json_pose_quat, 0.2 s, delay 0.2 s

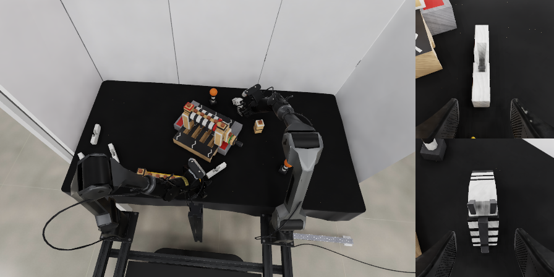R 510 -199 61, 49 40 -77, 62 -78 -1, 55. L 171 -20 31, 45 -60 -66, -80 -60 0, 47. Camera -158 -24 922, 50 0 -87, 3 -100 2
{"right": {"position": [0.510, -0.199, 0.061], "rotation": [0.117, -0.890, -0.308, -0.315], "gripper": 0.055}, "left": {"position": [0.171, -0.020, 0.031], "rotation": [0.184, 0.815, -0.407, 0.369], "gripper": 0.047}}

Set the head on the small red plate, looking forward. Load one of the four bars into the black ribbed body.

{"right": {"position": [0.526, -0.184, 0.044], "rotation": [0.115, -0.888, -0.308, -0.323], "gripper": 0.056}, "left": {"position": [0.179, -0.025, 0.028], "rotation": [0.188, 0.812, -0.402, 0.379], "gripper": 0.046}}
